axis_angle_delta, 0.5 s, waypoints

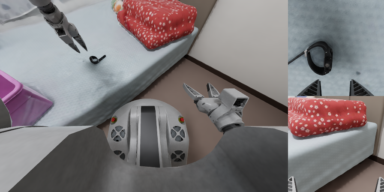R 287 -258 121, 94 0 -34, 0 -100 1, 119. L 601 473 119, 28 13 -95, -42 91 0, 42. Base. Head 0 62. Camera 35 25 482, 46 0 -89, 0 -100 0

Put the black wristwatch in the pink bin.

right position: 0.0 0.0 0.0
left position: 0.8 -1.0 -0.7; rotation: -0.01 0.66 -0.75 1.1; gripper: 4.3
base: 0.0 0.0 0.0
